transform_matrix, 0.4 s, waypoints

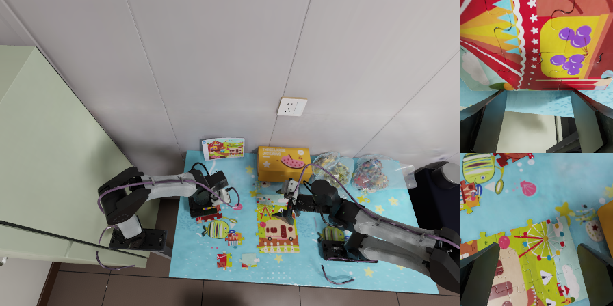R 140 -118 115, 19 87 -45, 98 -21 -1, 87. L 140 200 13, 0 2 -100, -97 -24 0, 72. Camera -126 46 1001, 47 2 -88, 6 -100 1
right matrix: 0.100 0.977 0.188 0.140 0.435 -0.213 0.875 -0.118 0.895 -0.005 -0.446 0.115; gripper: 0.087
left matrix: 0.238 -0.971 -0.003 0.140 -0.971 -0.238 0.016 0.200 -0.017 -0.001 -1.000 0.013; gripper: 0.072

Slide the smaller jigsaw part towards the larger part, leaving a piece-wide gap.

right matrix: 0.101 0.977 0.187 0.140 0.440 -0.212 0.872 -0.118 0.892 -0.006 -0.452 0.115
left matrix: 0.205 -0.979 -0.002 0.139 -0.979 -0.205 0.004 0.179 -0.005 0.001 -1.000 0.013
